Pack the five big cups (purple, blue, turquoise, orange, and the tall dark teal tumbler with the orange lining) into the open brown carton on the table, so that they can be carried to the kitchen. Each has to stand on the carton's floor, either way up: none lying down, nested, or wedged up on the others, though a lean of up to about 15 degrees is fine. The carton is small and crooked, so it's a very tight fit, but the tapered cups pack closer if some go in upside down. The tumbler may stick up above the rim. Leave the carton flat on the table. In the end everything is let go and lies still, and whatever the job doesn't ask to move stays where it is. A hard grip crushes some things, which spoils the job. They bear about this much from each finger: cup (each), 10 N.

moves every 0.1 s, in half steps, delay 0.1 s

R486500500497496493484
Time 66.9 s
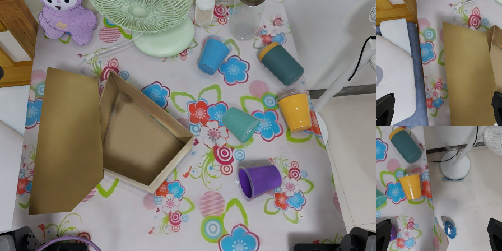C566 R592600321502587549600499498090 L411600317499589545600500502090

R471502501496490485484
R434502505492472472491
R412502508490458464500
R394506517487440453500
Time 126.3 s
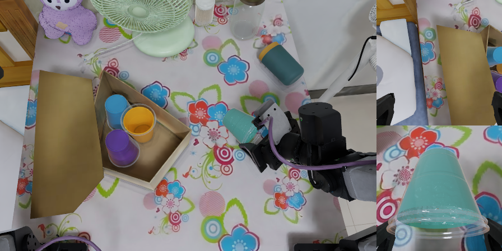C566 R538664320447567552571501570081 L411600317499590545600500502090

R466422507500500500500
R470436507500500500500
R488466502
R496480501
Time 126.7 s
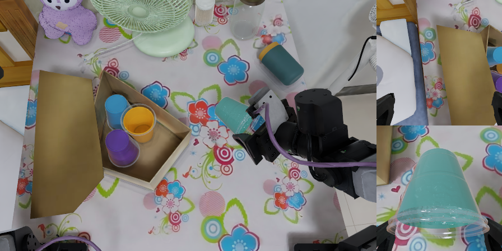C566 R533653321446565553570500572081 L411600317499590545600500502090

R502484502
R499480506
R497476508
R497476508
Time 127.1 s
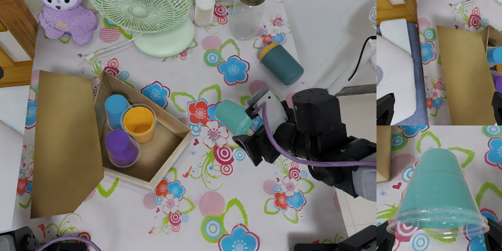C566 R533654320447568551571501571081 L411600317499590545600500502090

R496478510506500503500
R497486506
R500494502
hold
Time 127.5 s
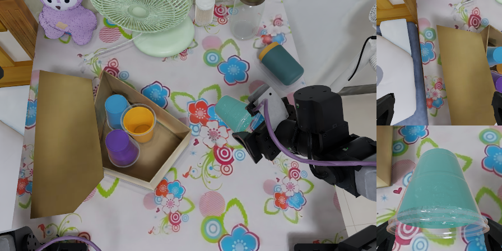C566 R533651321447566553571501571081 L411600317499590545600500502090

hold
hold
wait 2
R503490492500488488500
R507482481500476476500
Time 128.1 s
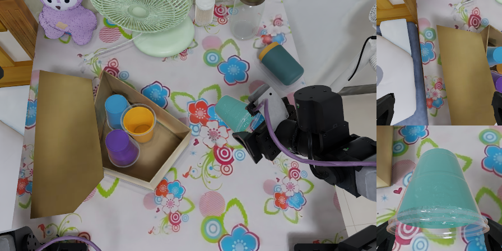C566 R533651321447566553571501571081 L411600317499590545600500502090

R492458476509456459500
R479448470515440446500
R461450463519426434500
R458460459522420427500
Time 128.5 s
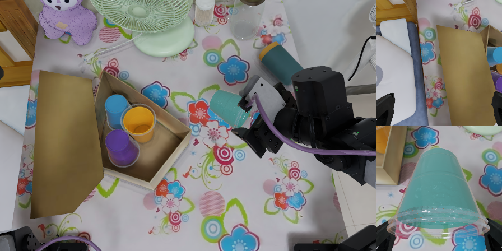C566 R528639321447570548554484582081 L411600317499590545600500502090

R462478459521418420500
R468492460520418416500
R471496465522418414500
R471494467524418415500
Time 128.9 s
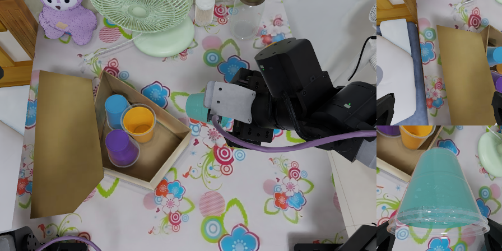C566 R516627317452578540509459591081 L411600317499590545600500502090

R469498469524418415500
R466502472526418415500
R464510474526418415500
R462516473526418415500
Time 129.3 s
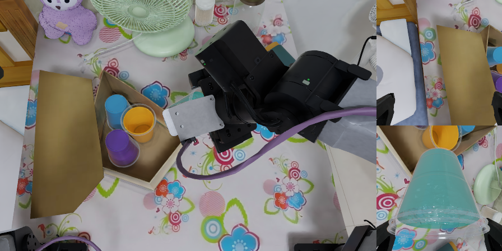C566 R504621313465586537458450576081 L411600317499590545600500502090

R458524475528418413500
R456530474528418413500
R449540476528420413500
R445544477528420413500
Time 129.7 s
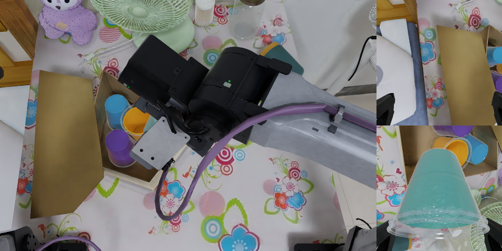C566 R490620308478589540418461542081 L411600317499590545600500502090

R443552477527428421500
R443556477524436429500
R459554481517452444500
R468546487513468458500
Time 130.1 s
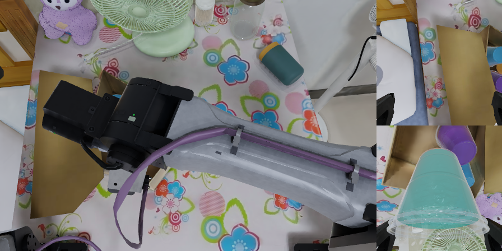C566 R475625303488588546402483506081 L411600317499590545600500502090

R495536495507482467500
R510528500505490472500
R522528502502494476500
R522530502502494478500
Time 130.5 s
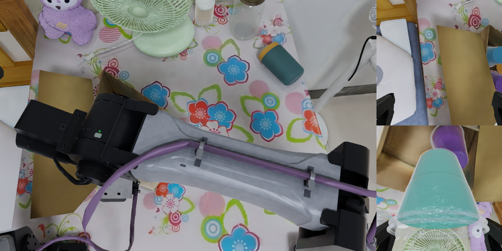C566 R470626301490587549401490497081 L411600317499590545600500502090

R520532499502496478500
R520532501501496480500
R518532499501496482500
R512526498500498486500
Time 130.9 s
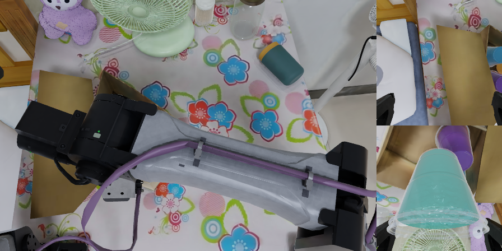C566 R471627302493586550400494496081 L411600317499590545600500502090

R509518497500498490500
R502508498
hold
R500496498
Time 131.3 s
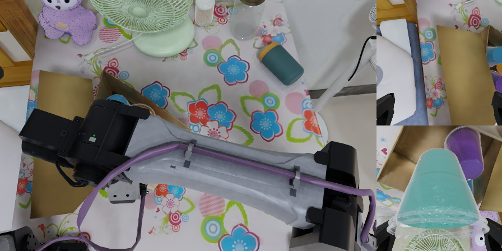C566 R473631301497587550400500494081 L411600317499590545600500502090

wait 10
R496510499501502506500
R490522498501502508500
R488534498500502510500
R484528501502500512500
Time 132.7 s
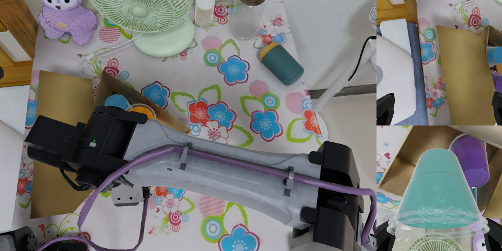C566 R474636301500587549400503494081 L411600317499590545600500502090

R481526503504502515500
R481522503504502515500
R481520503503502517500
R483522503504502515500
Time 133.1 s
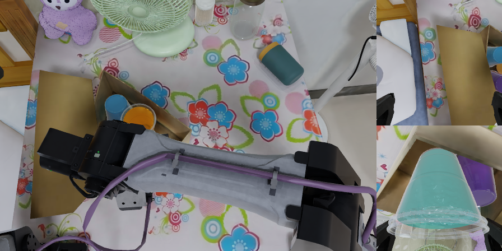C566 R474644301500587549400504494081 L411600317499590545600500502090

R483518503502502514500
R483514503502502514500
R483510503502502512500
R487510504502502511500
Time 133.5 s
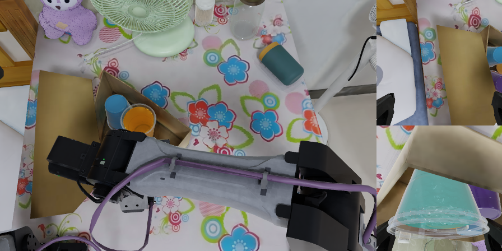C566 R474650301500587549400503494081 L411600317499590545600500502090

R487508504502502511500
R489510502501502508500
R487508504501502508500
R483506503501502508500
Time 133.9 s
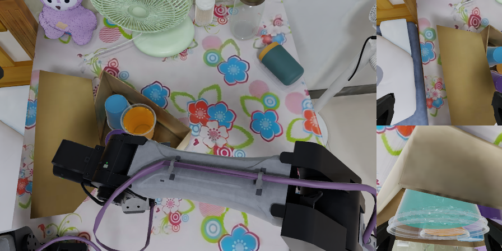C566 R474653301499587549400502494081 L411600317499590545600500502090

R483504503501502506500
R488506502
R489506502
R489506502
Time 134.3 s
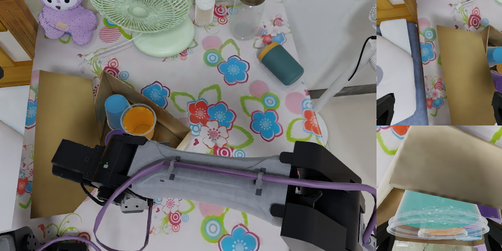C566 R473653301498587549400501494081 L411600317499590545600500502090

R489506502
R489506502
R489506502
R492506501
R494502501
R494498501
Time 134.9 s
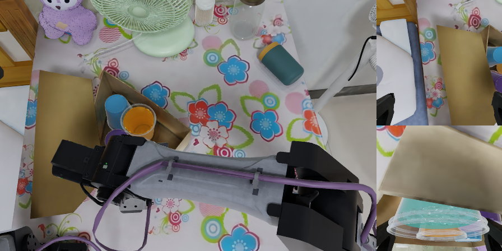C566 R472654301498587549400500495081 L411600317499590545600500502090

R496494501
R498496502
hold
hold
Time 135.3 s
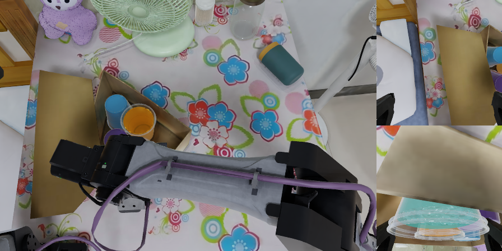C566 R472654301497587550400499495081 L411600317499590545600500502090

hold
R500500500500500500506
R500500500500500500506
R500500500500500500505
hold
